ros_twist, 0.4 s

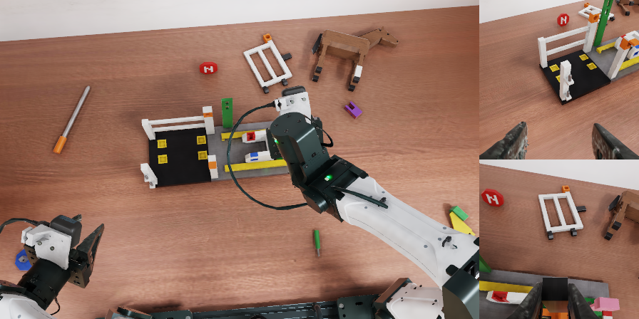R 389 -71 186, 84 2 -54, 10 -99 12, 16. L 188 307 218, 80 -39 -45, -44 -90 0, 40. Camera 49 61 910, 33 -4 -94, -8 -100 1

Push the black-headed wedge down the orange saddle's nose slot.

right_twist: {linear: {x: -0.012, y: 0.000, z: -0.050}, angular: {x: 0.15, y: -0.10, z: -0.05}}
right_gripper: {position: 0.000}
left_twist: {linear: {x: 0.000, y: 0.000, z: 0.000}, angular: {x: 0.00, y: 0.00, z: 0.00}}
left_gripper: {position: 0.040}
